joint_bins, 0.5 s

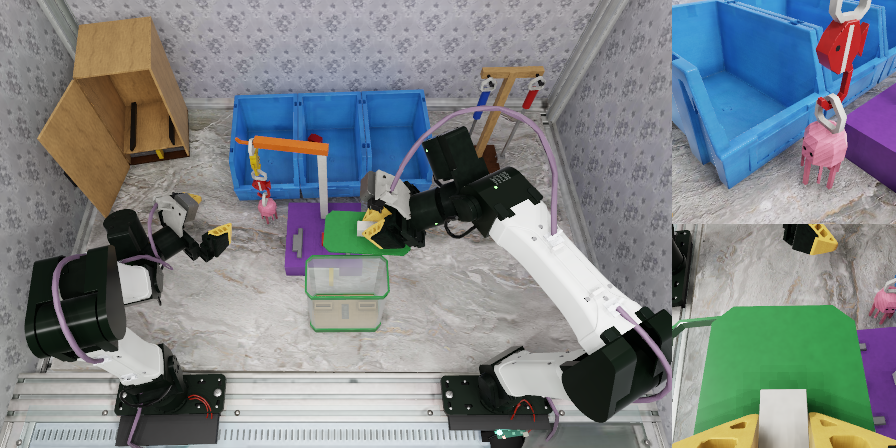R joints 28 75 73 -53 -44 -43, 220 -59 270, 3 80 -60, 100 -7 -3, 18. L joints 13 90 19 51 56 16, 336 251 118, 72 -67 -20, -68 -74 2, 93. Camera -153 -5 943, 49 0 -87, 0 -100 0

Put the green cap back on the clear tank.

164 113 105 153 139 146 33 117 100 121 95 153 144 254
